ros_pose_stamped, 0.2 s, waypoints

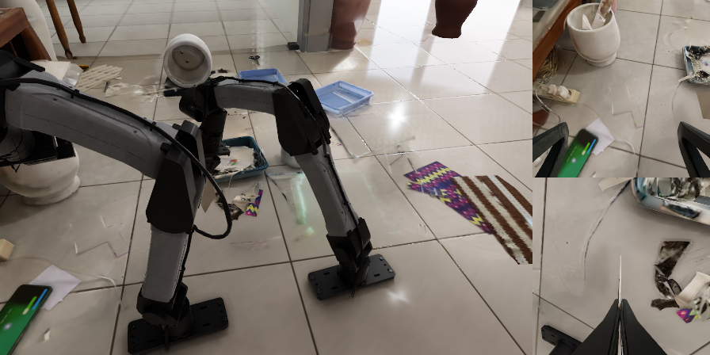R 347 82 121, -3 28 -96, 28 -92 -28, 3. L 190 378 355, 76 9 -65, 11 -99 -1, 98. Camera -404 137 684, 75 -24 -61, -30 -95 0
right_pose: {position: {x: 0.3470, y: 0.0817, z: 0.1211}, orientation: {x: -0.979, y: -0.142, z: -0.006, w: 0.144}}
right_gripper: {position: 0.0031}
left_pose: {position: {x: 0.1900, y: 0.3778, z: 0.3553}, orientation: {x: -0.907, y: -0.047, z: -0.418, w: 0.030}}
left_gripper: {position: 0.0982}

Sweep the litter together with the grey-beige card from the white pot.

right_pose: {position: {x: 0.3223, y: 0.1140, z: 0.1216}, orientation: {x: -0.974, y: -0.063, z: -0.011, w: 0.216}}
right_gripper: {position: 0.0000}
left_pose: {position: {x: 0.1899, y: 0.3777, z: 0.3554}, orientation: {x: -0.907, y: -0.047, z: -0.418, w: 0.030}}
